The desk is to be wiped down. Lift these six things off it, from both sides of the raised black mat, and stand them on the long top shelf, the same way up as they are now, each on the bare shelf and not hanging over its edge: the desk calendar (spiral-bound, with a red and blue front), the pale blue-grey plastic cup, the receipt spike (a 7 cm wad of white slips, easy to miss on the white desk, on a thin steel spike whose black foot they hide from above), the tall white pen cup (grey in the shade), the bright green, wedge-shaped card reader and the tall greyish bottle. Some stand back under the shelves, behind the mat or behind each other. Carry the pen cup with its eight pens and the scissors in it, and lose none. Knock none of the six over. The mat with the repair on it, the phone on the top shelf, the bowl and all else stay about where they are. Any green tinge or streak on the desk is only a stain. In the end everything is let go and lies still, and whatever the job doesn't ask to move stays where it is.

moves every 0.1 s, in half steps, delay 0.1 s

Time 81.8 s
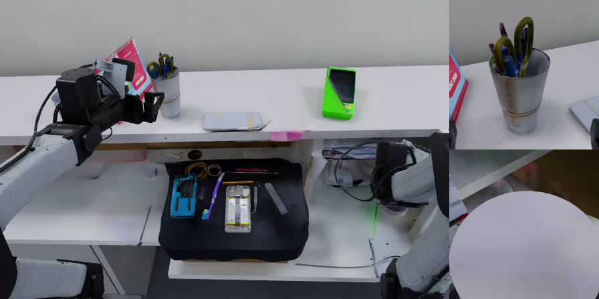C542 R612659397564553555567495426073 L445596416538522590592501461098

R496338496518490494490
R499318510523488494490
R502350516525492493490
R505352514523492494490
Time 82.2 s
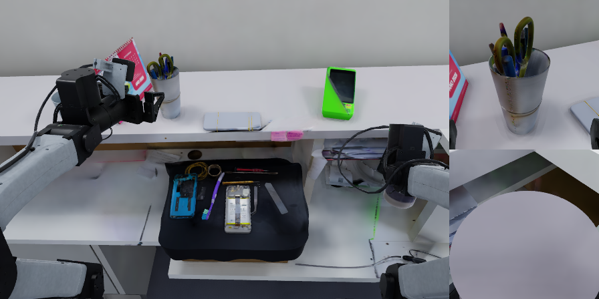C542 R610642395560554559573495431073 L445596416538522590592501461098

R505354506514492495490
R503328510516488494490
R503346514525492493490
R502342516525490493490
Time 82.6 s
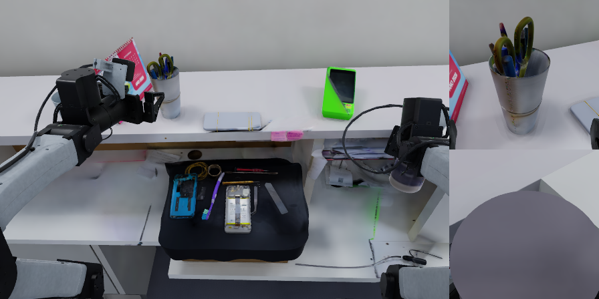C542 R609627396555555562577495436073 L445596416538522590592501461098

R500352518516488496490
R499336532516484496490
R501366532520488496490
R501416514516494494490
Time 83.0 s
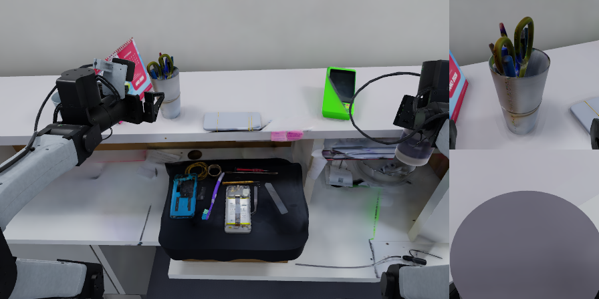C542 R608608401550553569582497442073 L445596416538522590592501461098

R502458498510498497490
R506466495508502497490
R505462493510504497490
R507460493510504497490
